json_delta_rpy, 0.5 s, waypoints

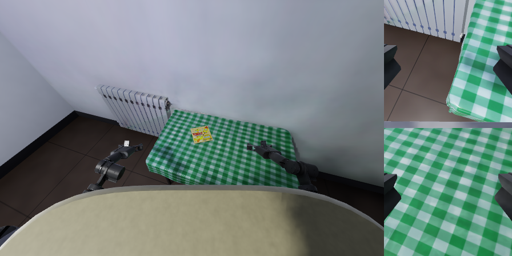R 603 -411 247, 76 1 -65, 0 -100 0, 78. L 606 412 246, 75 1 -66, 0 -100 -3, 78. Base. Camera 116 4 1010, 64 1 -77, 0 -100 -2

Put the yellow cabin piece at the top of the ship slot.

{"right": {"position": {"x": 0.1, "y": 0.0, "z": 0.1}}, "left": {"position": {"x": 0.2, "y": 0.0, "z": 0.2}}, "base": {"forward": 24.5, "left": -0.5, "turn_left": 2.0}}
